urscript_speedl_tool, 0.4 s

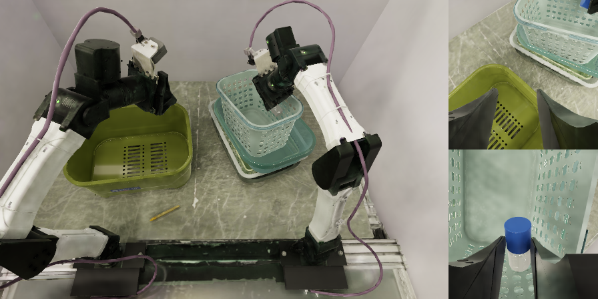R 170 607 539, -15 89 43, 80 -15 59, 27. L -130 485 452, 56 42 71, 79 -1 -62, 45. Camera 853, 3 86 51, 100 -4 0

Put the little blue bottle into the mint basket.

speedl(in_tool([-0.053, -0.026, 0.125, 0.00, -0.19, 0.02]), a=5) # right
rq_move(255) # right
speedl(in_tool([0.000, 0.000, 0.000, 0.00, 0.00, 0.00]), a=5) # left
rq_move(131) # left
